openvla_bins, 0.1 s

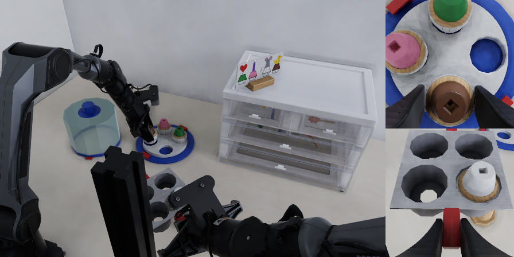R -16 177 604, -46 12 88, 80 -39 46, 15. L -128 12 963, 41 69 60, 8 62 -78, 44. Camera 657, 0 -78 -62

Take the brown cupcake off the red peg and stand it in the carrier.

128 128 128 128 128 128 0 128 129 129 128 128 128 106
